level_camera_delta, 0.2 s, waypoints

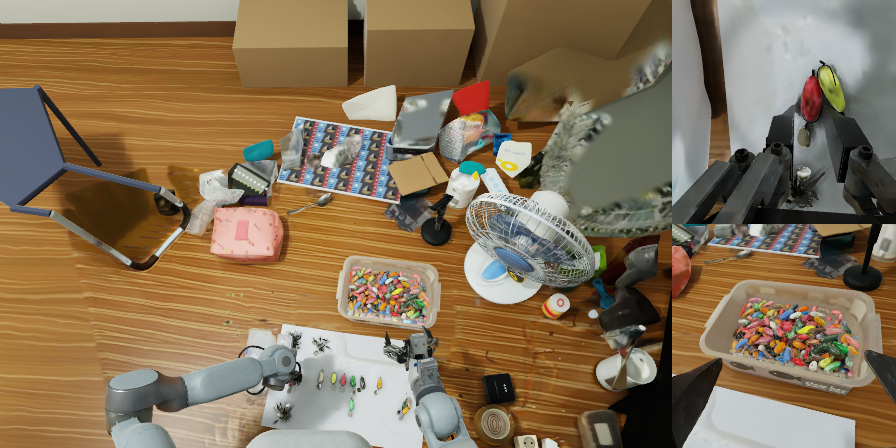R 159 1326 356, -15 56 82, 99 3 15, 101. L -176 1543 249, 0 100 0, 100 0 -10, 21. Camera 1560, -2 89 46, 100 2 0

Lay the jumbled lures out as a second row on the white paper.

L499504500500500500501
